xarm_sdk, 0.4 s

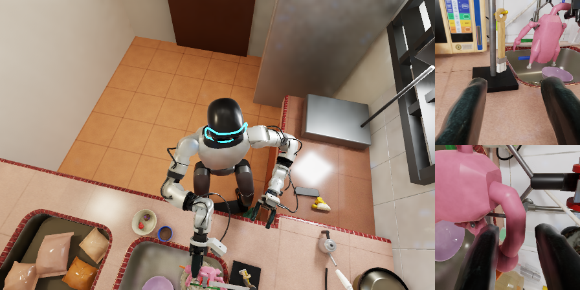R 434 -144 298, 91 -22 -36, 32 -19 93, 28. L 304 114 230, 84 -55 -1, -55 -84 3, 45. Camera 371 -66 1127, -43 5 -90, 12 99 0
right.set_servo_cartesian([434.5, -144.1, 297.8, 111.1, -5.5, 74.0])
right.set_gripper_position(329)
left.set_servo_cartesian([304.3, 113.8, 229.9, 107.1, -88.0, 39.7])
left.set_gripper_position(531)

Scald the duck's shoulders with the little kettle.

right.set_servo_cartesian([402.7, -136.6, 310.0, 110.5, -5.6, 78.4])
right.set_gripper_position(331)
left.set_servo_cartesian([295.5, 167.9, 212.9, 165.5, -84.0, -4.8])
left.set_gripper_position(468)
